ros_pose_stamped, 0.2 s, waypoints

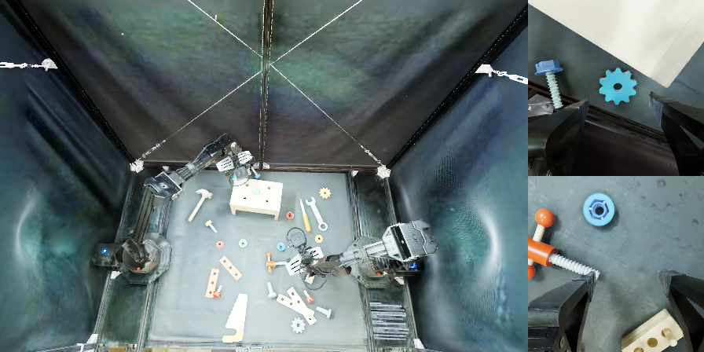R 8 -150 40, 34 22 -91, 48 -88 -4, 59. L 368 106 74, -15 -10 -98, -44 90 -2, 58. Camera -209 10 1240, 44 -2 -90, 1 -100 3
right_pose: {position: {x: 0.0076, y: -0.1503, z: 0.0395}, orientation: {x: -0.949, y: -0.237, z: -0.196, w: 0.069}}
right_gripper: {position: 0.0594}
left_pose: {position: {x: 0.3684, y: 0.1059, z: 0.0741}, orientation: {x: 0.226, y: -0.970, z: 0.031, w: 0.082}}
left_gripper: {position: 0.0583}

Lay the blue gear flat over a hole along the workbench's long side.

right_pose: {position: {x: 0.0077, y: -0.1500, z: 0.0396}, orientation: {x: -0.949, y: -0.237, z: -0.197, w: 0.069}}
left_pose: {position: {x: 0.3720, y: 0.1099, z: 0.0579}, orientation: {x: 0.223, y: -0.971, z: 0.027, w: 0.086}}
left_gripper: {position: 0.0593}
